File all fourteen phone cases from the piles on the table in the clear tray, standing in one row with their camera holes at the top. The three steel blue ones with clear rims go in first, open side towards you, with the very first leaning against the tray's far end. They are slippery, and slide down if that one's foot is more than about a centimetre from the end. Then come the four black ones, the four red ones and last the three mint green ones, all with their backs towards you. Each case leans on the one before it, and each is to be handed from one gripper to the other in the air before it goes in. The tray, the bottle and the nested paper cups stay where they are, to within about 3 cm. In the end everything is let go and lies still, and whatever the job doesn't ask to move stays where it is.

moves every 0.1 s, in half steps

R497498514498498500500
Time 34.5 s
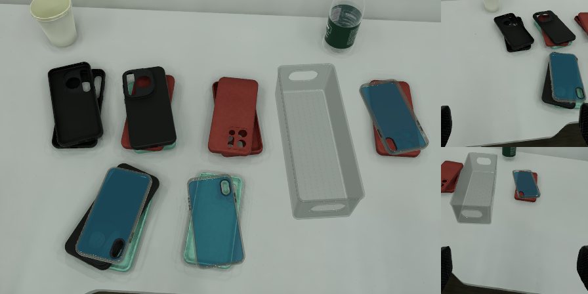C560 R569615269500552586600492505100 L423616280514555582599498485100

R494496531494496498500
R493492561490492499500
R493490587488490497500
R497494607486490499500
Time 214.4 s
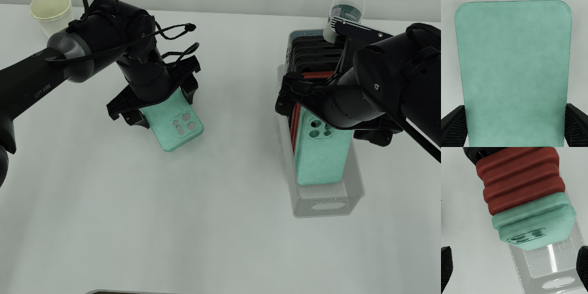C560 R536630338490592538593521471099 L481657359517597516584478550073

R461488491485558537500 L567448456498442454490
R459492491483558538500 L561448455496442454490
R459496491481558538500 L557448455494442454490
R459498489479558538500 L551450456492442454490
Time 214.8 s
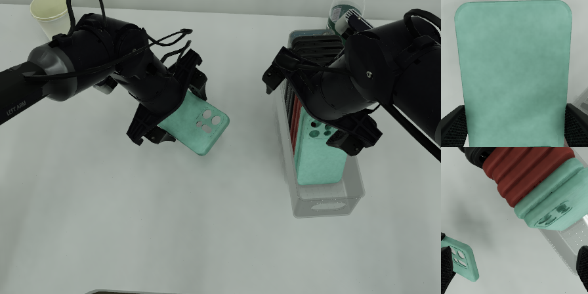C560 R529627339483591537572537441099 L489651352532592522555463575073

R457498489479558538500 L547450456490442455490
R455498488477558536500 L539452457488442455490
R455498488477556536500 L533452457486442455490
R453500488475554534500 L527458462487446459490
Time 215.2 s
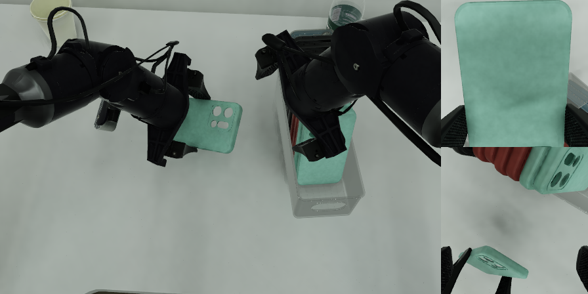C560 R522626338476590535544542421099 L493645346542586528524460589073

R453502488473552534500 L521462466487452461490
R445512490476544528500 L516468473489462469490
R437522493478538524500 L512472479492472477490
R440532497485522513500 L511478487497484484490
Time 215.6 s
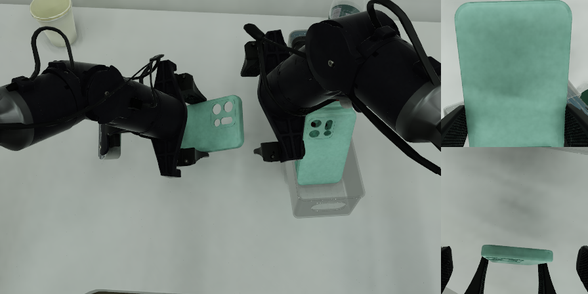C560 R513627338470590532513537408099 L495641341548581533494465594073

R446534502491512507500 L509484493499492490490
R456532504496504502500 L510488495502498494490
R464526503 L510490497
R480518500 L508490497
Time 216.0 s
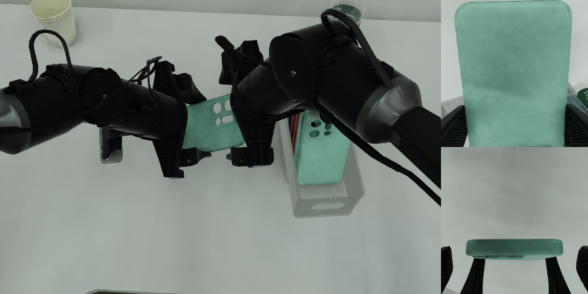C560 R506631338469590531508535407099 L496641340549580534491466594073

R492510501 L506490498
R498506500 L504494498
R500506500
R500506498
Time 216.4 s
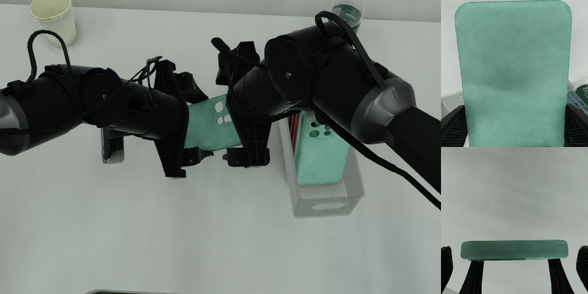C560 R505631339468590531508535407099 L496640340551579535490465593073

R500506498
R500504498
hold
hold
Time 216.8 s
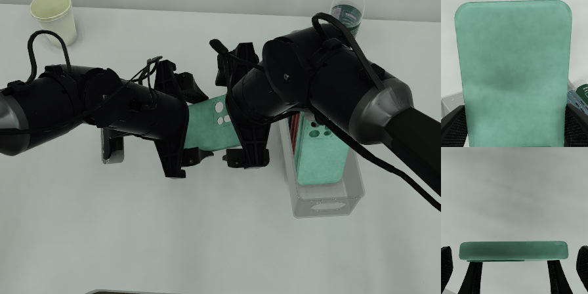C560 R504632338469590531508535407099 L496640340551579535490465593073

hold
hold
R502500500500500500464
R502502500500500500464
R502502500500500500478
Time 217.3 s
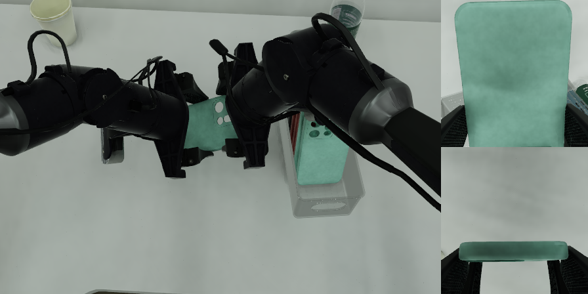C560 R504632338469590531508535407074 L496640340551579535490465593073

R500500500500500500491
R500500500500500500491
R502502500500500500491
L500500500500500500527
L500498500500500500527
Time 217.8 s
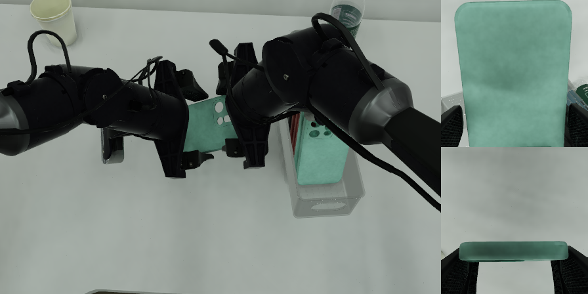C560 R504632338469590531508535407074 L496640340551579535490465593089

L492488495500500500518
L485478491
L470458482
L456444478
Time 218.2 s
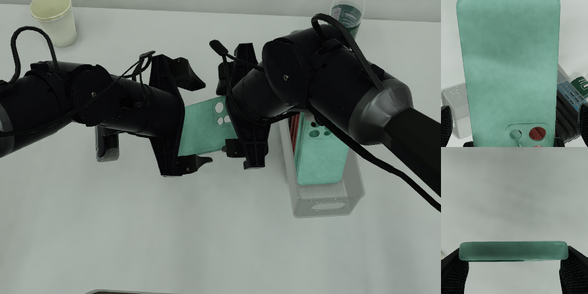C560 R504632338469590531508535407074 L496635339552577536490464593098

R510486495504492496490 L448424478
R517474493507484491490 L443414485
R537452485515468483490 L441406487
R556432477520456476490 L441400487
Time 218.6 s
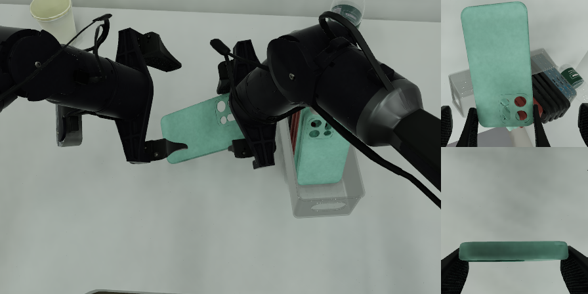C560 R506630338470590531517538409074 L488621336552578535491464593098

R572428474525448468490 L443412485
R580430473527444464490 L446424482
R580442475525442460490 L457446485
R580452477523442458490 L465462489496498504500
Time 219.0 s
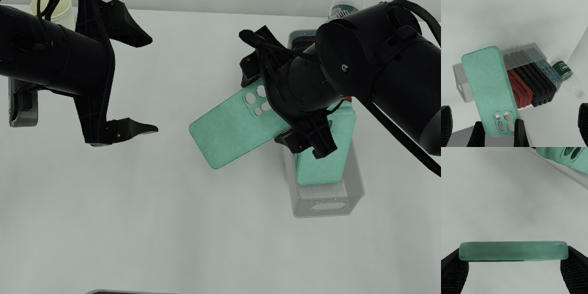C560 R516619334474590536551544426074 L481607333552578535491464593098

R577464482521442456490 L475480494
R575472484518442454490 L484492497
R571482490516440455490 L488498501
R570490492514440453490 L490500503
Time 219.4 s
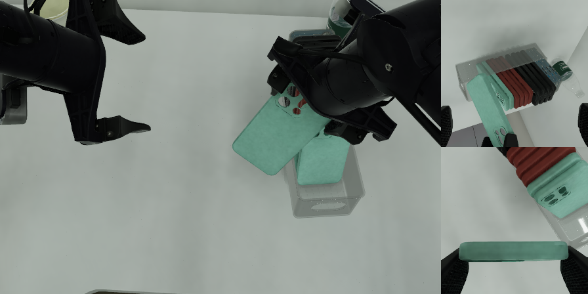C560 R527614332483591539581535453074 L479605332552578535492464593098

R564502499512440453490 L490498503
R562508501510442453490 L490498503
R555514506507446457490 L492500503
R549516508505450461490 L494502502
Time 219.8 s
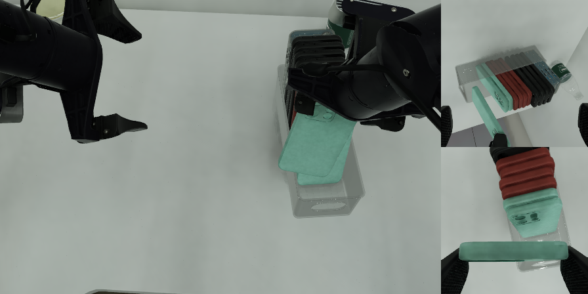C560 R537617332493592539599512490074 L478604332551579535491465593098

R537514509504462470490 L498500500
R529512510502472478490
R519506509503484486490
R511504507502492494490
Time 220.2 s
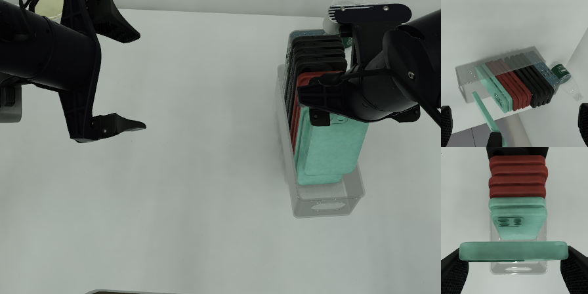C560 R541618333497592539600501506074 L478604332551579535491465593098

R506502505
R506502503
R506502503
R504502504
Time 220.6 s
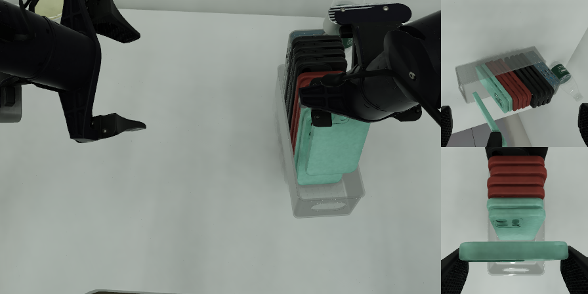C560 R542618333497592540600500507074 L478604332551579535491465593098

R504500504
hold
hold
hold
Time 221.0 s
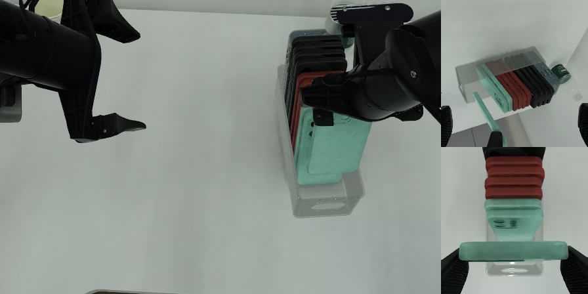C560 R542619333497592539600500506074 L478604332551579535491465593098

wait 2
R498514500
R498530502
R498552502
R500566504
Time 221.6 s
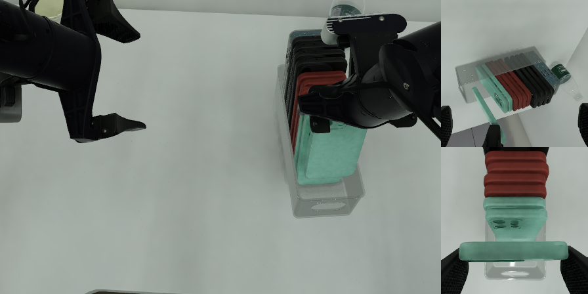C560 R542624334497592539600500507073 L478604332551579535491465593098

R500570506
R500564506
R500542504
R502534506
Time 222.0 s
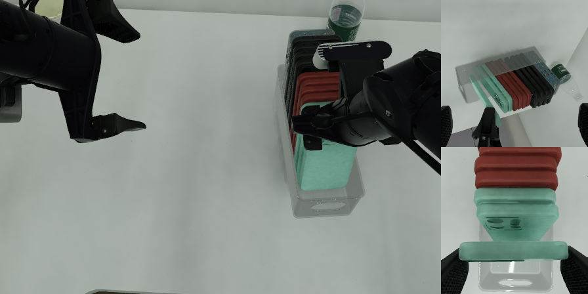C560 R542634334497592539600500507073 L478604332551579535491465593098

R502530506
R502528506
R502526506
R502522506
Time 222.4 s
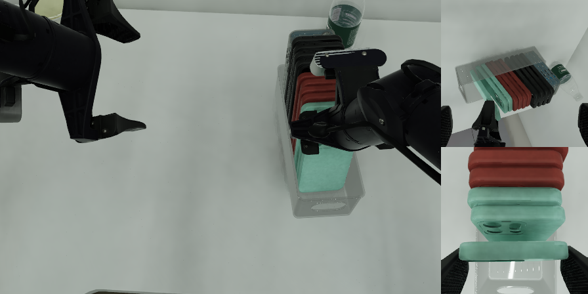C560 R542638335497592539600501507073 L478604332551579535491465593098

R502520506
R502514504
R502510506496504498490
R501510508
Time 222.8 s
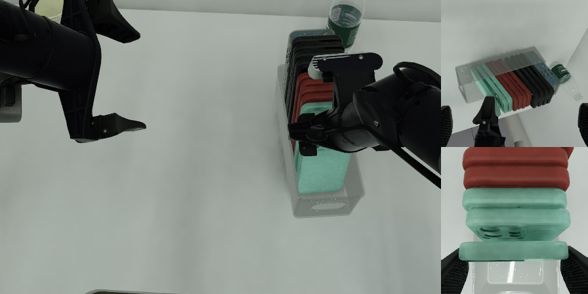C560 R542640336497592539600500507073 L478604332551579535491465593098

R501508510496502498490
R503504510496502498490
R503504508
R502504504
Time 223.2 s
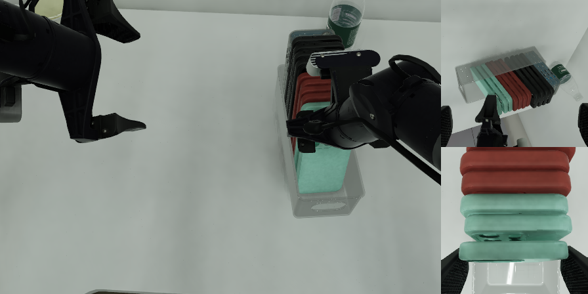C560 R542641337498593537600500506073 L478604332551579535491465593098

R502504504
R502502504
R502502504
R502502502
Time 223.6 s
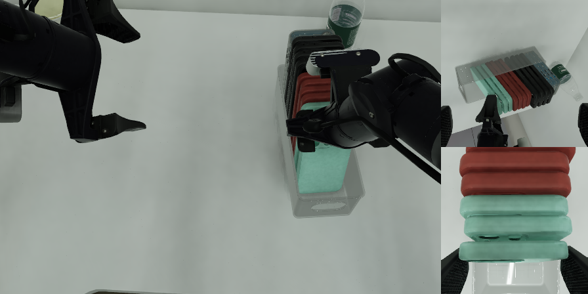C560 R542641337498593537600500506073 L478604332551579535491465593098

hold
hold
hold
R502502500500500500527
R502502500500500500527
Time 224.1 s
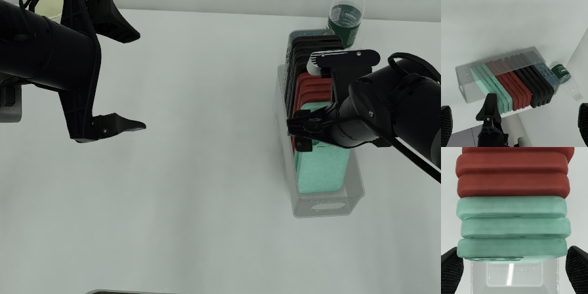C560 R542642338498593537600500506090 L478604332551579535491465593098

R500500500500500500518
R496496498
R496494498
R496494498
R496496498
R497482492
R499468488
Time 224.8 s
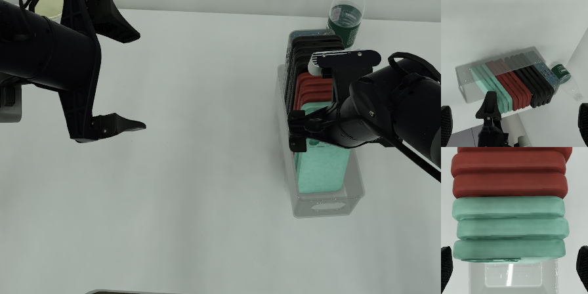C560 R542641338498593537600500505099 L478604332551579535491465593098

R502442474
R501422460
R497422444
R494434432
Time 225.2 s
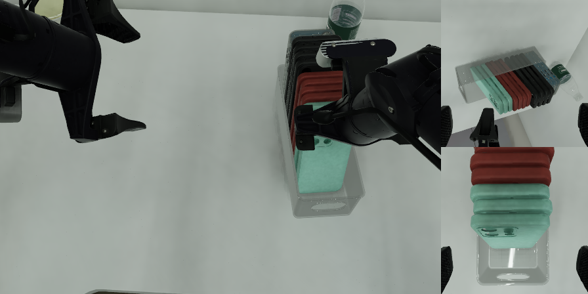C560 R542630332498593538600500506099 L478604332551579535491465593098

R497456438
R500474446
R503492464
R504498478
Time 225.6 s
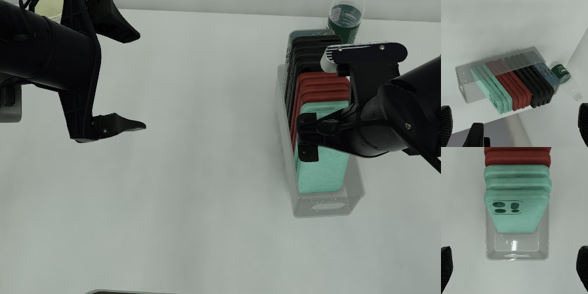C560 R542625326497592538600500506099 L478604332551579535491465593098

R503502486
R503502490
R503502490
R503502490
R503502492
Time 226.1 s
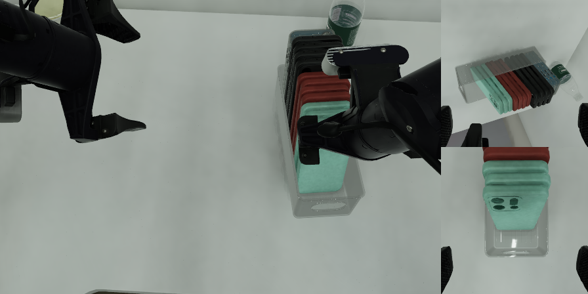C560 R542625325498593537600500506099 L478604332551579535491465593098

R502502494
hold
hold
hold
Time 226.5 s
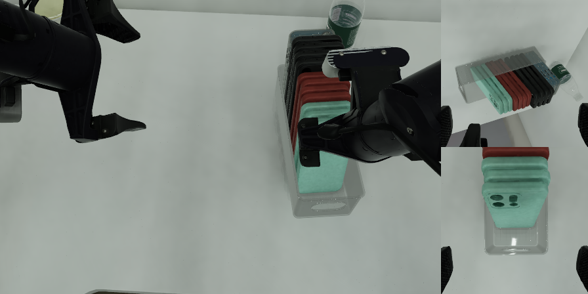C560 R542625324498593537600500506099 L478604332551579535491465593098

hold
hold
hold
hold
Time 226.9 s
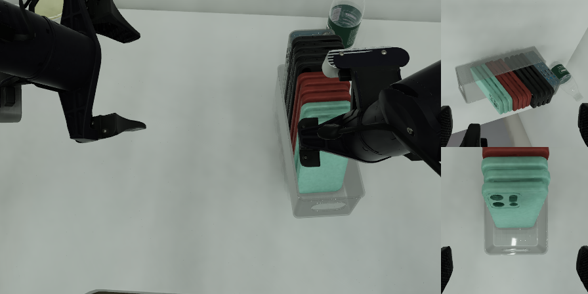C560 R542625324498593537600500506099 L478604332551579535491465593098

hold
hold
hold
hold
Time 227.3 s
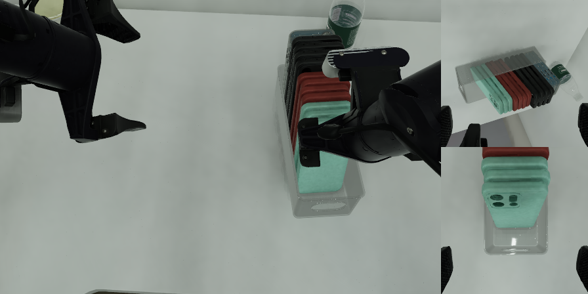C560 R542625324498593537600500506099 L478604332551579535491465593098

hold
hold
hold
hold
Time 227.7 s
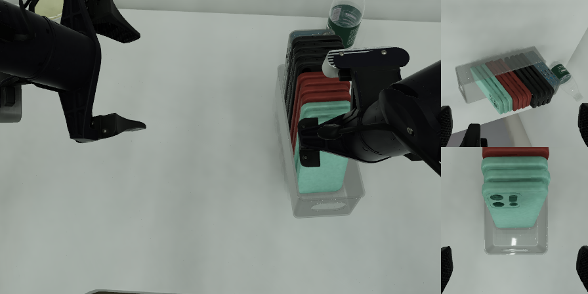C560 R542625324498593537600500506099 L478604332551579535491465593098

done
